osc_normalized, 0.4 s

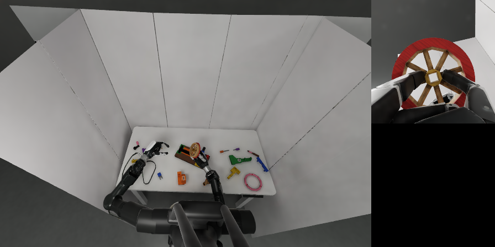R 443 -26 246, 6 51 86, 96 20 -18, 22, tips -8 128 176, -6 171 176, -9 119 109, -35 125 113, -59 129 105. L 439 172 254, 4 -90 -44, 94 -12 33, 31, tips 8 123 181, 8 177 179, 12 121 112, 39 124 115, 64 129 106. Camera -107 55 1200, 64 -1 -77, 1 -100 1

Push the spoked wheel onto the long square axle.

[0.000, 0.000, 0.000, 0.000, 0.000, 0.000, 1.00, 0.000, 0.000, 0.000, 0.000, 0.000, 0.000, 0.000, 0.000, 0.000, 0.000, 0.000, 0.000, 0.000, 0.000, 0.000, -0.020, -0.585, 0.142, -0.327, -0.051, -0.158, 0.35, 0.000, 0.000, 0.000, 0.000, 0.000, 0.000, 0.000, 0.000, 0.000, 0.000, 0.000, 0.000, 0.000, 0.000, 0.000]
